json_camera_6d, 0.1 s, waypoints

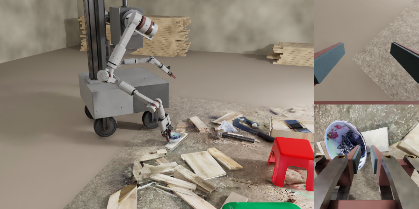R 81 230 1985, 24 78 58, -60 59 -54, 19. L 162 -271 2881, 68 52 51, 39 33 -86, 78. Base. Camera 972, 0 -94 -34
{"right": {"position": [0.081, 0.230, 1.985], "rotation": [0.764, 0.220, -0.607, -0.601, 0.586, -0.543], "gripper": 0.019}, "left": {"position": [0.162, -0.271, 2.881], "rotation": [0.615, -0.788, -0.025, 0.391, 0.332, -0.858], "gripper": 0.078}, "base": [0.000, 0.000, 0.000]}

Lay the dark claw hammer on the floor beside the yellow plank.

{"right": {"position": [0.082, 0.229, 1.986], "rotation": [0.769, 0.221, -0.600, -0.595, 0.592, -0.543], "gripper": 0.022}, "left": {"position": [0.162, -0.271, 2.880], "rotation": [0.616, -0.787, -0.025, 0.391, 0.333, -0.858], "gripper": 0.078}, "base": [0.000, 0.000, 0.000]}
